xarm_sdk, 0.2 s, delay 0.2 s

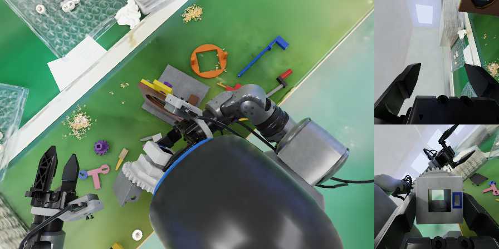R 152 23 216, 8 99 9, 66 2 -75, 60. L 281 148 230, 64 -76 -9, -12 2 -99, 75. Camera 91 14 765, 14 -13 -98, -69 -72 0
right.set_servo_cartesian([152.4, 23.1, 216.3, -82.9, -40.7, -9.4])
right.set_gripper_position(628)
left.set_servo_cartesian([280.9, 148.4, 229.7, -95.1, -4.4, -139.6])
left.set_gripper_position(783)

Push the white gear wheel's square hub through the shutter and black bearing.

right.set_servo_cartesian([150.9, -19.1, 219.9, -73.5, -21.9, -15.6])
right.set_gripper_position(193)
left.set_servo_cartesian([280.9, 148.4, 229.6, -95.1, -4.4, -139.6])
left.set_gripper_position(798)
